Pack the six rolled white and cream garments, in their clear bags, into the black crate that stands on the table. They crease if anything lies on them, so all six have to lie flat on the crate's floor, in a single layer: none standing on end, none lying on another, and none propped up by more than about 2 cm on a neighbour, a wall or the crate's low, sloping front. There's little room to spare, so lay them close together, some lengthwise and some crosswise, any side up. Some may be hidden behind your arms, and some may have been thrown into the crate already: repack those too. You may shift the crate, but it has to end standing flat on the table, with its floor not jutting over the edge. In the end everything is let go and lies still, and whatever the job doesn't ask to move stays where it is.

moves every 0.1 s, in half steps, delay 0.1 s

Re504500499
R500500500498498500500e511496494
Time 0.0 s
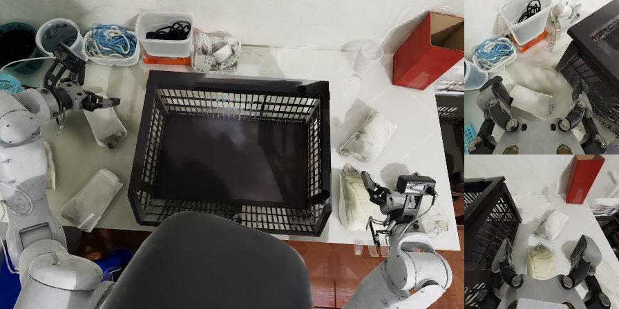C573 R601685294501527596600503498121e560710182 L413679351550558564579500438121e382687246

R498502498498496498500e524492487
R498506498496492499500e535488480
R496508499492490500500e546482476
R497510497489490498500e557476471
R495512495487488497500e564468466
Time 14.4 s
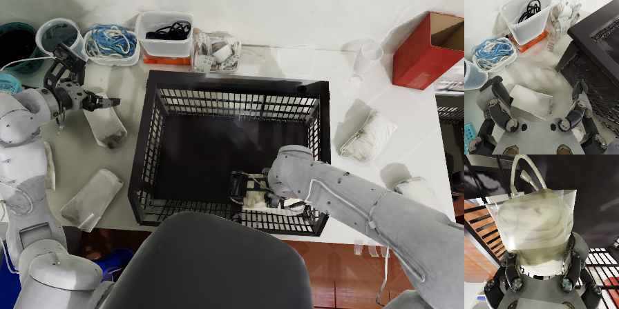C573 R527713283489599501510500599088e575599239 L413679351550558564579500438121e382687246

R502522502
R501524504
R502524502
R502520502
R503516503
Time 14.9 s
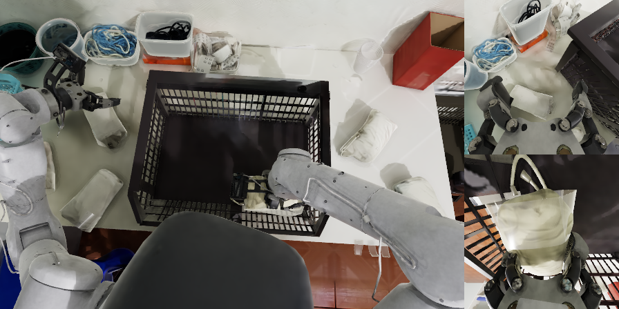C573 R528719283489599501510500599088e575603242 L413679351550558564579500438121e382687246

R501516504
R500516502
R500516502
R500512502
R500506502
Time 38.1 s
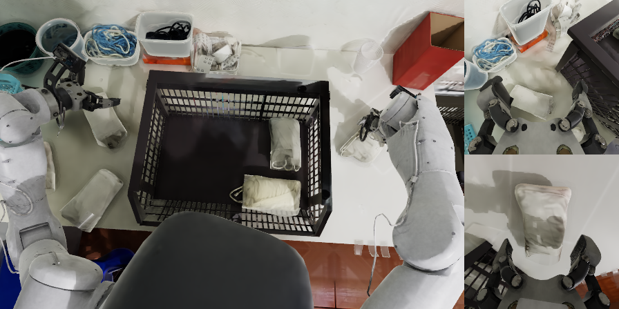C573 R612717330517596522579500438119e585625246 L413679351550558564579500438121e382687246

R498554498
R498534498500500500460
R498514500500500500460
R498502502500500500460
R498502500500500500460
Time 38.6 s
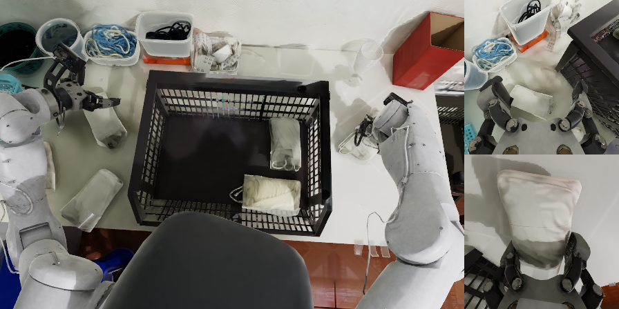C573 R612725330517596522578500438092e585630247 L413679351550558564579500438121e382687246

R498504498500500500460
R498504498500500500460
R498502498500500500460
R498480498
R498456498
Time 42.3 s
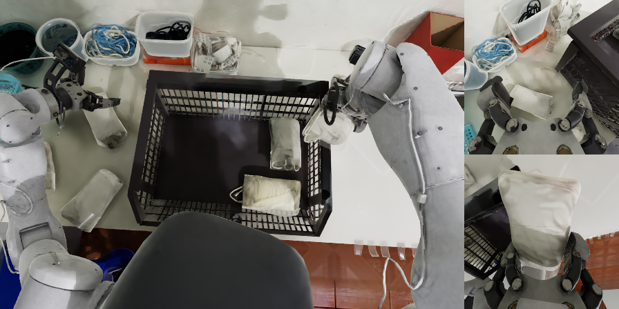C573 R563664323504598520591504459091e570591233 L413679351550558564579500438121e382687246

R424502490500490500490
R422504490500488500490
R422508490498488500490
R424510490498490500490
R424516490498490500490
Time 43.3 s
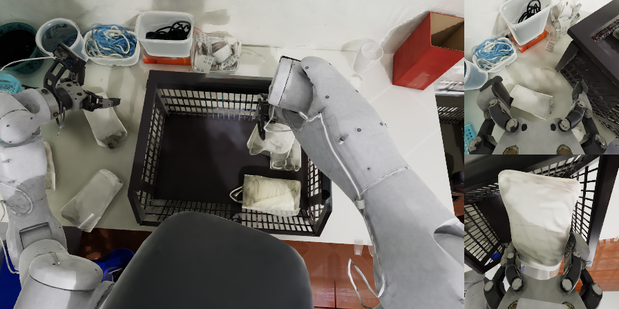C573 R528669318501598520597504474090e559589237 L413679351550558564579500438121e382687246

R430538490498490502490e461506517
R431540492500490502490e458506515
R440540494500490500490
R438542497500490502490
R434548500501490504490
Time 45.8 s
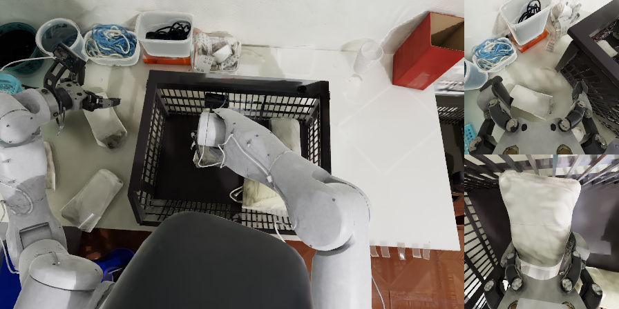C573 R487720326491595529599512494090e542623259 L413679351550558564579500438121e382687246

R494516499
R496512499
R496506499
R496504499
R495504497
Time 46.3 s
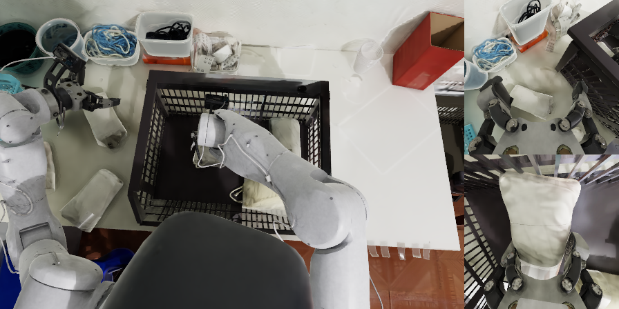C573 R487722327490595529599512493090e542625259 L413679351550558564579500438121e382687246

R497504497
R497504497
R497504497
R497502497
R497502497
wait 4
R500500500500500500514
R500498500500500500513
R503476495500500500511
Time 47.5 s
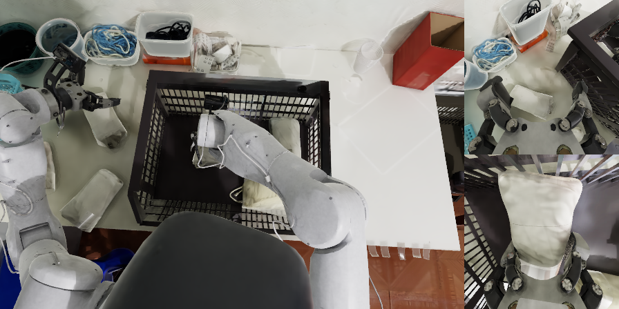C573 R486722326490595529599512494095e542624259 L413679351550558564579500438121e382687246

R505454495
R511420494
R516402490
R535398491
R553404491501500496500
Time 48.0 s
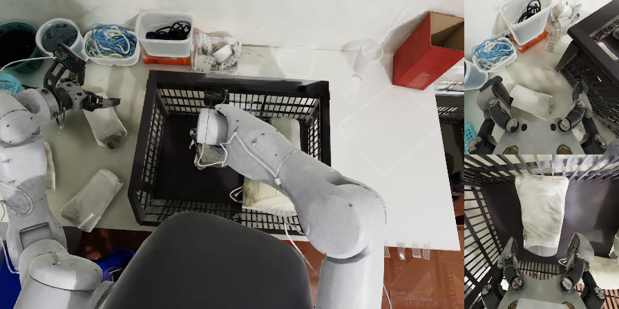C573 R489708323490596528599512494102e546614256 L413679351550558564579500438121e382687246

R564420494
R564432501501502496500
R566446502499502496519
R564452505499502496518
R567456506499502496512
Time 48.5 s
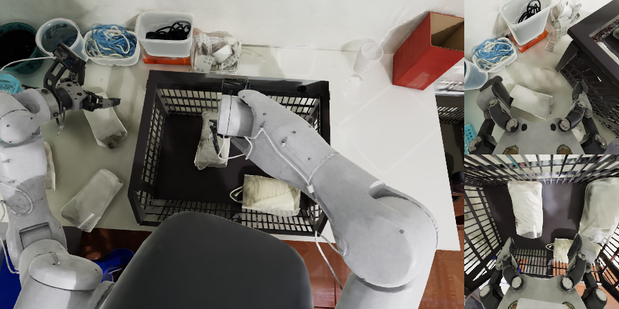C573 R503692321492596526599510494113e554602249 L413679351550558564579500438121e382687246

R567458506
R569460508499502496500
R569462506e515476476
R570462510499502496500
R573464509
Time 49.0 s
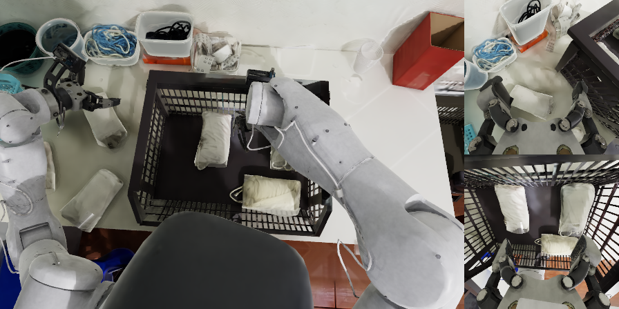C573 R517684321494597524600507494120e559596244 L413679351550558564579500438121e382687246

R572466509499502496500
R573466509
R572466509500502498500
R573468509497504497500
R573470507
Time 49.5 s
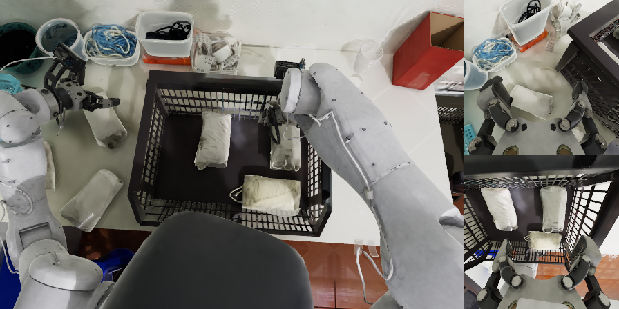C573 R535676322497598521600505493120e565593239 L413679351550558564579500438121e382687246

R575472508
R577474506500502498500
R575476506
R575476506500504498500
R577476506
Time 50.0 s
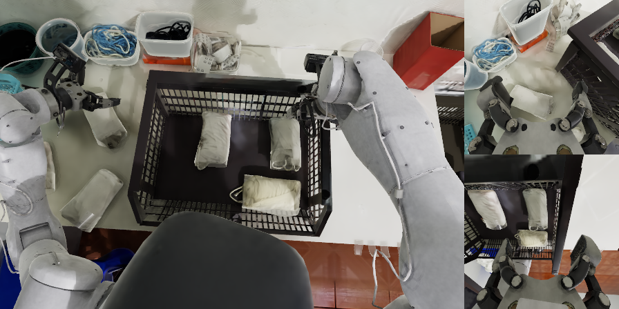C573 R552671323498598519600503493120e569593237 L413679351550558564579500438121e382687246

R575478506501504496500
R575480505
R546488503
R544490503
R545490501498500498500
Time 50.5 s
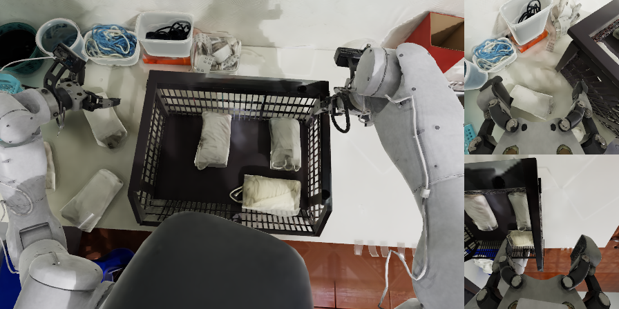C573 R567667324500598519600501491120e573594235 L413679351550558564579500438121e382687246

R552488503
R531492504
R527494500
R527494500
R529494502e494496501
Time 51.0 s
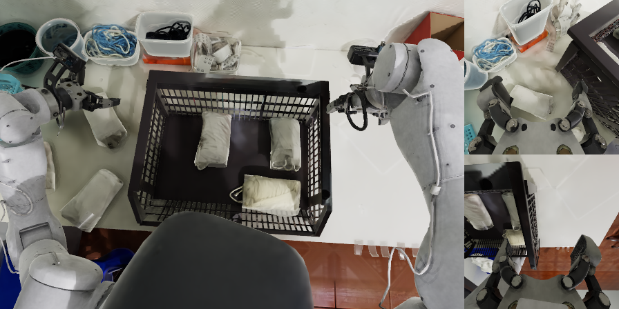C573 R574666324501598518600501492120e575595236 L413679351550558564579500438121e382687246

R523494501e492496502
R523492501
R521490502
R521492502
R521494502
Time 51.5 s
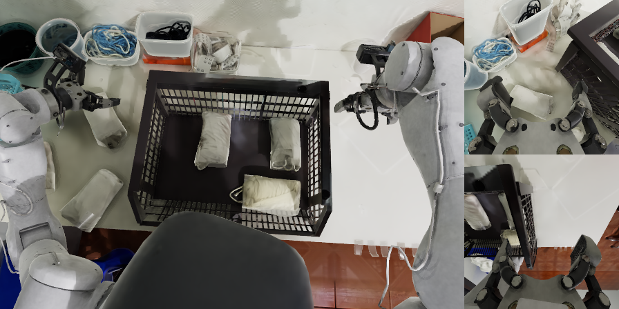C573 R579665324501598518600501491120e575595236 L413679351550558564579500438121e382687246

R514496499
R510496500
R506498501
R506498501
R506498499
R506498499
R504498499e492496502
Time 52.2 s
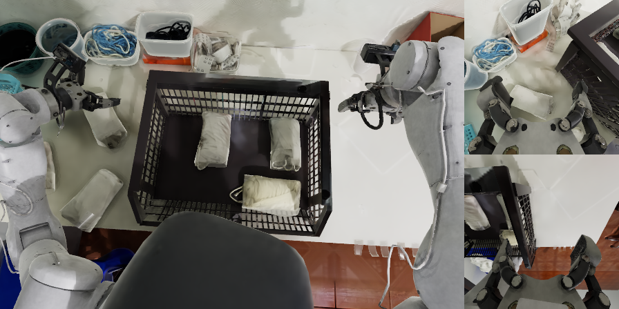C573 R581665324501598518600501491120e575596236 L413679351550558564579500438121e382687246

R500498500e490496502
hold
hold
hold
hold
hold
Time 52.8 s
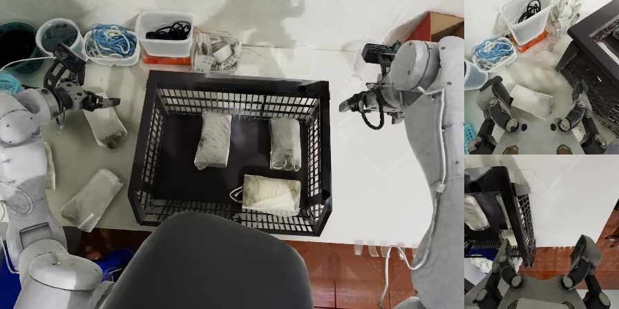C573 R581664324501598518600501491120e574595236 L413679351550558564579500438121e382687246

hold
hold
L500502498e496496499
L499504496493500497500e485488495
L498508492487498495500e468472493
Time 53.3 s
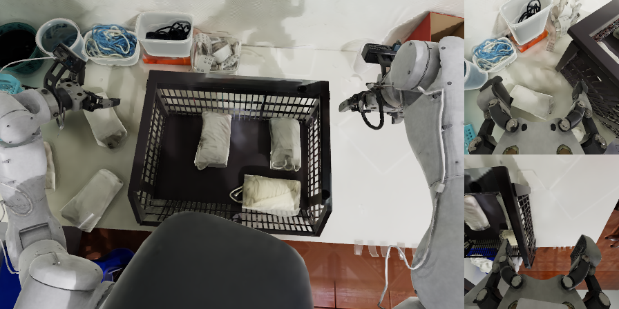C573 R581664324501598518600501491120e574595236 L413679351551559563579499438121e380686246

L494516489480496492500e454456487
L489524486474494491500e444442485
L483528485467490491500e438424487
L478532484461486492500e439408491
L472536485456480495500e444394498
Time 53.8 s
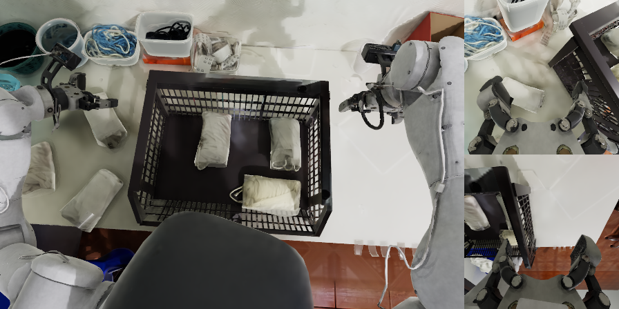C573 R581664324501598518600501491120e574595236 L412682348554566553581478445121e369672244

L469540490454474497500e452382506
L464542493453468500500e464374514
L456544495452462506500e479368525
L453544500453458512500e498370537
L453544502456456515500e514376548
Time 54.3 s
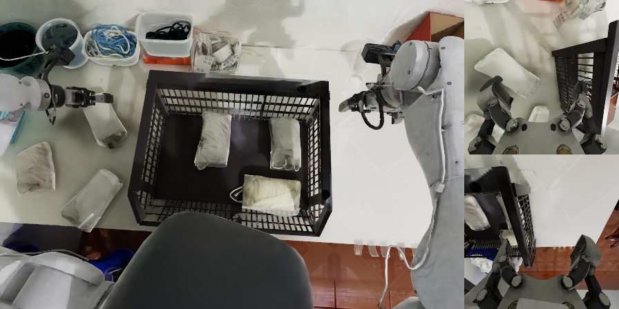C573 R581664324501598518600501491120e574595236 L404690347544582537590460483121e360642247

L452544504459454521500e531386557
L450540505465456526500e544396562
L456536505469460529500e555410566
L462534504473462528500e561428565
L468528503477466527500e562444560
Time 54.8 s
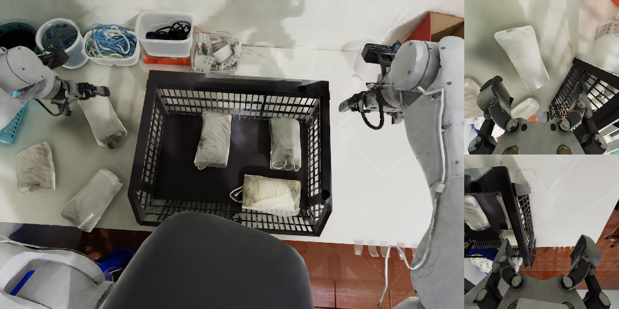C573 R581664324501598518600501491120e574595236 L394698348517596520593477530121e369616261

L474524502481472527500e558460553
L482518502487480523500e552472542
L488512501492486518500e539480530
L490508500496492511500e524490517
L494506499497496505500e510496508
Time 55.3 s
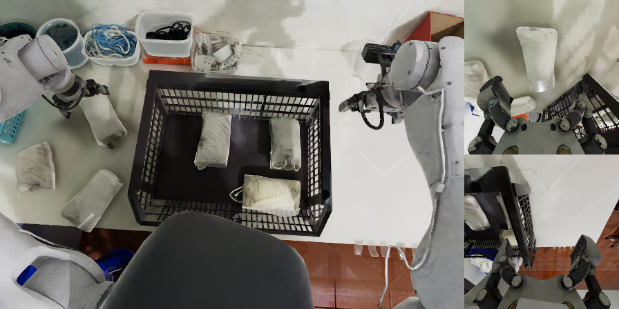C573 R581664324501598518600501491120e574595236 L390702349496599510587498550121e381607271

L496504499
hold
hold
hold
L509522486
L519546473500496500500
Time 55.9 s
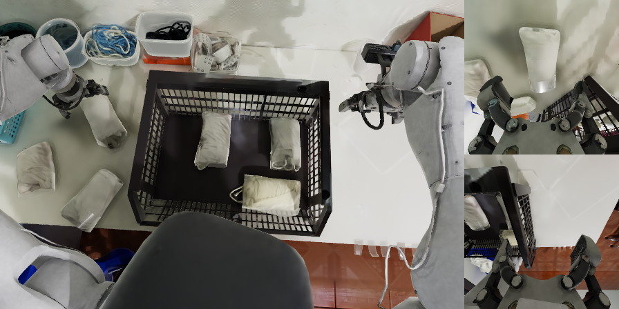C573 R581664324501598518600501491120e574595236 L390703349495599508586500551121e382607272

L519564473
L513570483
L504568491
L501566494
L500560498
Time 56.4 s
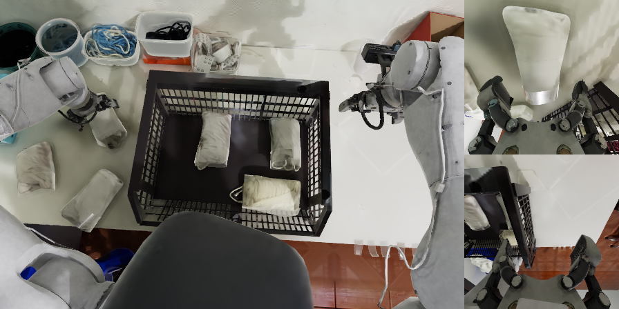C573 R581664324501598518600501491120e574595236 L393718345494599509585500553121e381613274

L500556498
L500534500500500500460
L498512500500500500460
L501500504502500500460
L500500502502500500460
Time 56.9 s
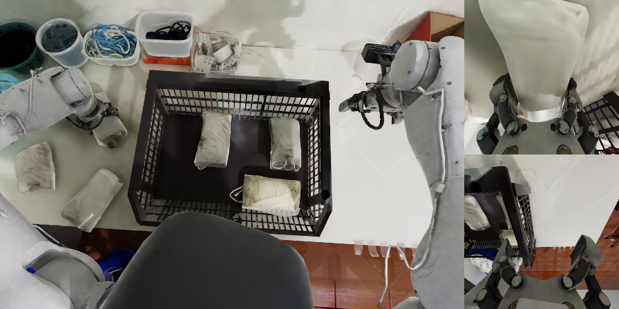C573 R581664324501598518600501491120e574595236 L392727344494600508585500553090e382617277

L500500502500500500460
L500500500500500500460e507494503
L500500500500500500460
L498478498
L498458498
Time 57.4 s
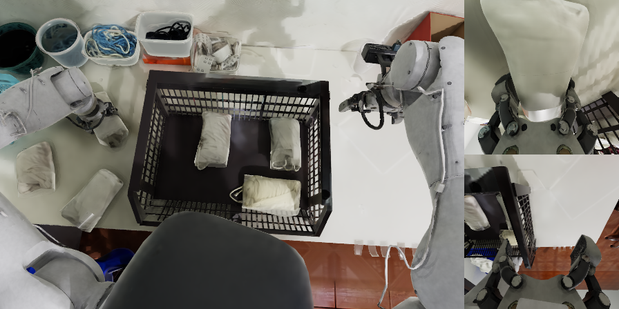C573 R581664324501598518600501491120e574595236 L393726344495600508585500553084e382616277

L501432504
L501420504
L501446504
L499480504
hold
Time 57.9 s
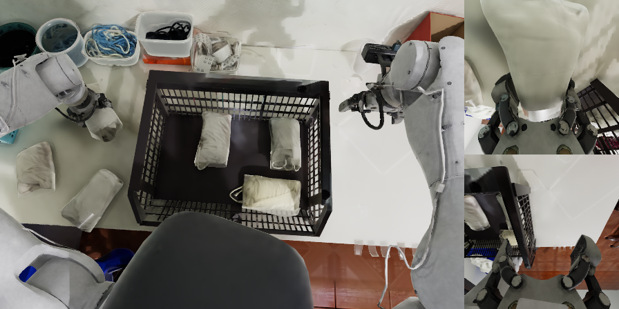C573 R581664324501598518600501491120e574595236 L393713345495599509585500553084e381610273

hold
hold
L518466490500516500490
L539432480500530500490
L553410479504536499490
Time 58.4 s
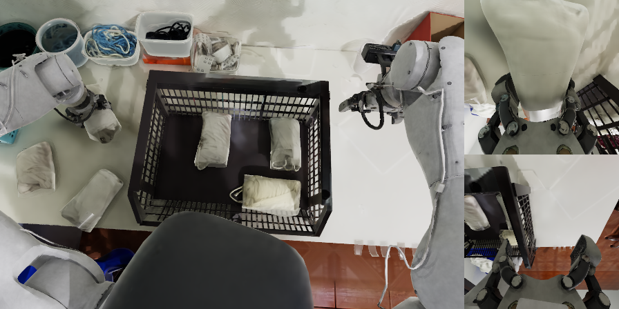C573 R581664324501598518600501491120e574595236 L395709343495600508588501547084e380608271

L552408475504538499490
L553412472502540500490
L551414473502540500490
L551418469504538499490
L550420467504538499490
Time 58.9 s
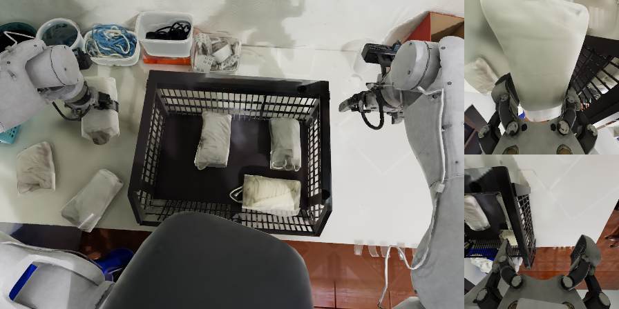C573 R581664324501598518600501491120e574595236 L406690337498599510599500517084e380597262

L552428466504538499490
L552434466504536499490
L552444466503534497490
L553450470503534497490
L553458468502534500490
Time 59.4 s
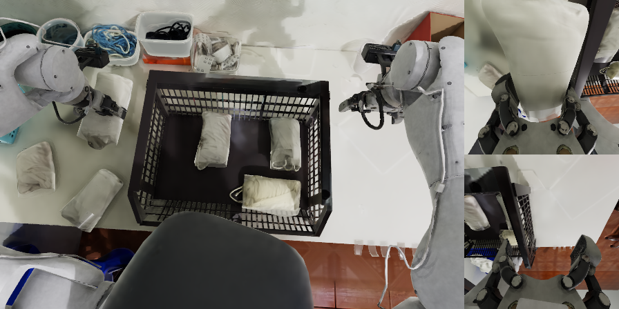C573 R581664324501598518600501491120e574595236 L420673327504599512598499482084e381589253

L555464468502534502490
L558470465502534500490
L560474465502532500490
L562482464502532500490e521478491
L564486464502532502490e525476495
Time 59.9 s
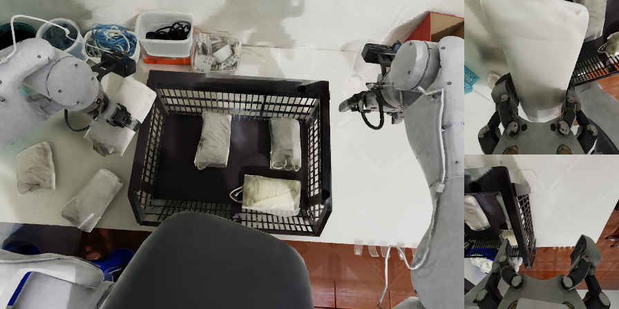C573 R581664324501598518600501491120e574595236 L434665319507599512589499454084e382586251

L562490466502532502490
L566494465500532500490
L566500465498532502490
L564502466498532502490
L564508464498532502490
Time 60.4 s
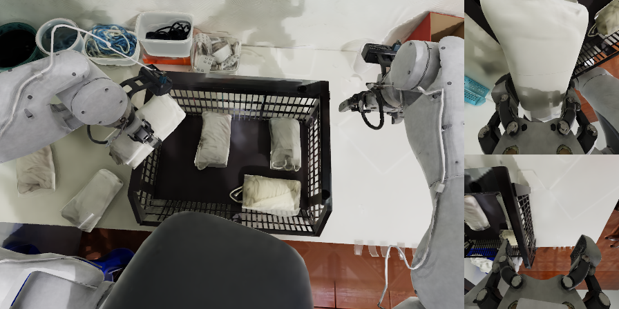C573 R581664324501598518600501491120e574595236 L448664311509599510575500433084e388582251

L564510464498532502490
L564516464498532502490
L564520466498530502490
L560526465498532502490
L558532463498532502490
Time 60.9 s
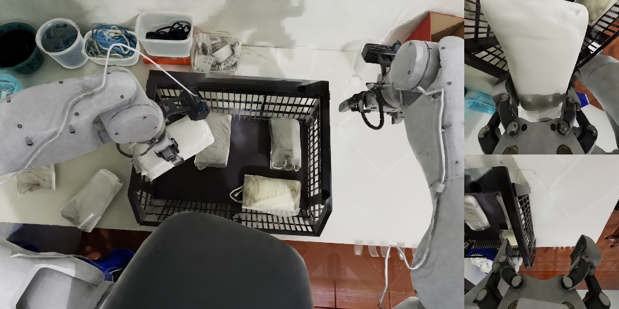C573 R581664324501598518600501491120e574595236 L465667302509599507551501414084e397579256

L550542465498532502490
L543548464497532503490
L531556465497532503490
L522562469498532502490
L510568469496528501490
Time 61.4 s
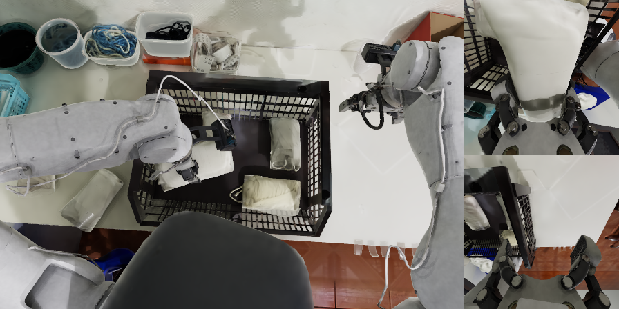C573 R581664324501598518600501491120e574595236 L476678294508600504525502403084e407579263

L504568471496526501490
L495570475498524498490
L485572477498522498490
L477572478496518501490
L475570481496516501490
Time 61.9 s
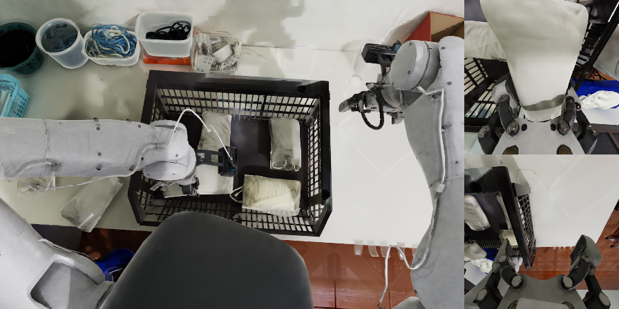C573 R581664324501598518600501491120e574595236 L476695289510599502503502400084e410583270

L476570485496512499490
L477570489496510499490
L480566494
L487558497
L492546500
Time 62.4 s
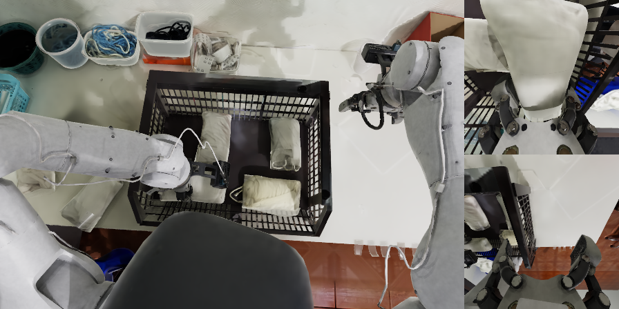C573 R581664324501598518600501491120e574595236 L471711288511599500493501400084e412589277

L496526499
L496522499
L498524500
L496524499
L498520500
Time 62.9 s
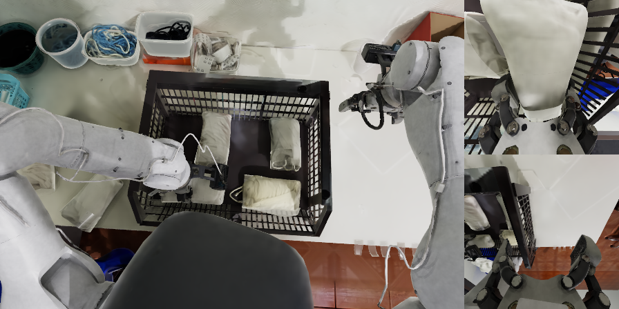C573 R581664324501598518600501491120e574595236 L470718288510599500493500400084e414593281

L498516500
L498516500
L498516500
L498516500
L498510500
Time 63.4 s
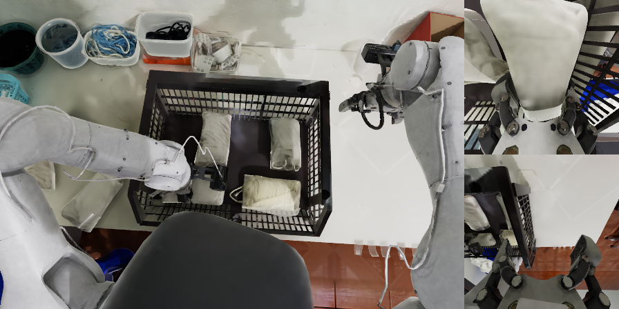C573 R581664324501598518600501491120e574595236 L470722288510599499493500400084e416596283

L498506498
hold
hold
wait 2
L500500500500498500514
L500498500500498500513
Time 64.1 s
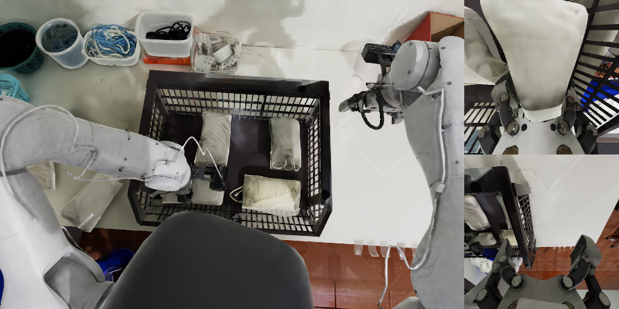C573 R581664324501598518600501491120e574595236 L470723288510599500494500400084e416596283

L503476497500500500511
L505454497
L512424497
L513404495
L497390497499494496500
